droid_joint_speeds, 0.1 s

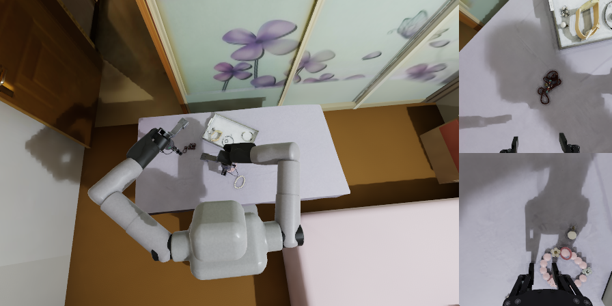R joints 97 11 -129 -89 115 51 -13, 365 -20 21, 0 0 -100, 89 -46 0, 28. L joints -102 46 119 -87 -90 63 -3, 493 261 116, 15 2 -99, -65 -75 -11, 69. Camera 44 -22 1285, 32 -2 -95, -9 -100 -1

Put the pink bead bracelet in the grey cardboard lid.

[-0.03, -0.01, -0.01, 0.02, -0.01, -0.02, 0.00, 0.60, 0.00, 0.00, 0.00, 0.00, 0.00, 0.00, 0.00, 0.00]
